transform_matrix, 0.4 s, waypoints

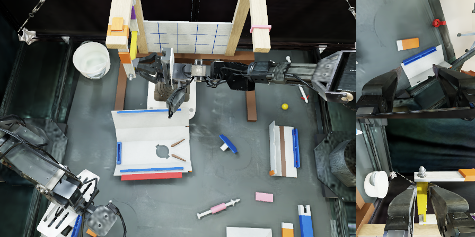R 195 160 210, 0 100 -2, -3 2 100, 17. L -172 265 122, -28 4 -96, -86 42 27, 59. Camera -183 23 836, 36 2 -93, 5 -100 0
right matrix: -1.000 -0.029 -0.003 0.195 -0.003 0.021 1.000 0.160 -0.029 0.999 -0.021 0.210; gripper: 0.017
left matrix: -0.419 -0.864 -0.278 -0.172 -0.904 0.425 0.043 0.265 0.081 0.269 -0.960 0.122; gripper: 0.059

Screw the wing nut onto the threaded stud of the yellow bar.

right matrix: -1.000 -0.026 -0.004 0.198 -0.004 0.019 1.000 0.160 -0.025 0.999 -0.019 0.211; gripper: 0.005
left matrix: -0.501 -0.856 -0.131 -0.226 -0.866 0.493 0.085 0.256 -0.008 0.156 -0.988 0.105; gripper: 0.060
